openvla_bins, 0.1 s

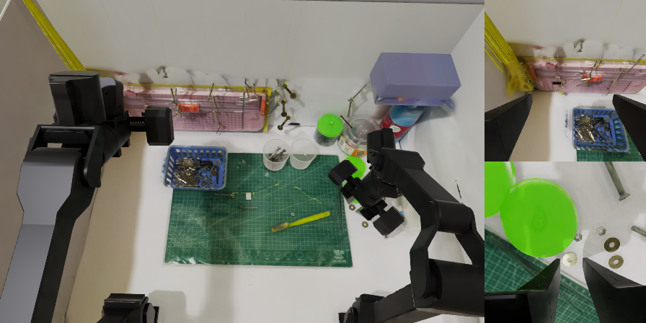R 282 111 801, 0 43 90, 59 73 -35, 22. L -210 -87 595, 0 -42 91, 100 1 0, 86. Camera 790, 0 -43 -90

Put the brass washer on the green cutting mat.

128 128 129 128 128 128 65 128 128 128 128 128 128 255
